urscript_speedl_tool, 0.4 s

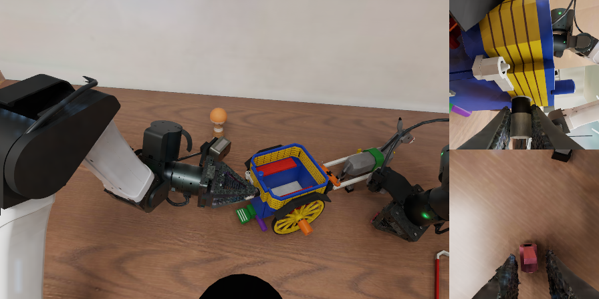R 349 543 331, -21 92 32, 77 -4 63, 23. L 55 461 340, 98 12 -15, 8 -97 -22, 15. Camera 567, 2 71 70, 100 -3 0

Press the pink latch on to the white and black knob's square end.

speedl(in_tool([0.002, 0.001, 0.003, 0.01, 0.01, -0.01]), a=5) # right
rq_move(192) # right
speedl(in_tool([0.000, 0.000, 0.000, 0.00, 0.00, 0.00]), a=5) # left
rq_move(230) # left
